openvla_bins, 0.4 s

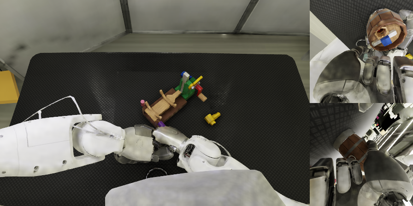R -53 149 735, -84 39 37, 22 88 -42, 82, tips -53 -51 202, -51 -148 201, -18 -77 99, 1 -78 93, 19 -85 82. L -35 175 665, 1 42 91, 96 -25 10, 0, tips -38 94 188, -39 99 188, -21 74 101, -1 77 95, 18 83 84. Camera 786, 0 -42 -91

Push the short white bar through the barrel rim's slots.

128 128 128 128 128 128 105 128 128 128 128 128 128 128 128 128 128 128 128 128 128 128 127 124 130 128 128 128 0 128 128 128 128 128 128 128 128 128 128 128 128 128 128 128
